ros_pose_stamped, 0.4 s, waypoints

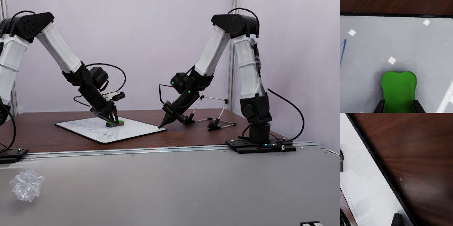R 278 -120 16, 19 66 -73, -15 -71 -68, 0. L 349 69 27, 34 -52 -79, -82 -58 3, 30. Camera -802 14 270, 97 -15 -18, -15 -99 0
right_pose: {position: {x: 0.2777, y: -0.1200, z: 0.0164}, orientation: {x: -0.923, y: 0.107, z: -0.059, w: 0.364}}
right_gripper: {position: 0.0000}
left_pose: {position: {x: 0.3487, y: 0.0685, z: 0.0267}, orientation: {x: 0.842, y: -0.429, z: 0.283, w: 0.165}}
left_gripper: {position: 0.0295}

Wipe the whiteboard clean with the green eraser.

right_pose: {position: {x: 0.2701, y: -0.1294, z: -0.0013}, orientation: {x: -0.933, y: 0.123, z: -0.041, w: 0.336}}
left_pose: {position: {x: 0.4091, y: 0.1194, z: 0.0156}, orientation: {x: 0.845, y: -0.440, z: 0.267, w: 0.146}}
left_gripper: {position: 0.0000}
